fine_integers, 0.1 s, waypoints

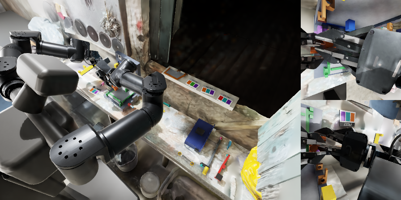R 436 210 102, 26 64 -72, 94 -1 33, 16. L 421 224 68, -1 -62 -78, -100 2 0, 25. Camera 12 -461 824, 48 41 -77, 65 -76 0
43554,20969,10210,-18031,-20172,-10238,1568,42103,22438,6786,18153,-18451,6341,2474

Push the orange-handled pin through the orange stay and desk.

43536,20958,10195,-18145,-20178,-10363,0,42172,22727,6728,18083,-18453,6306,2888
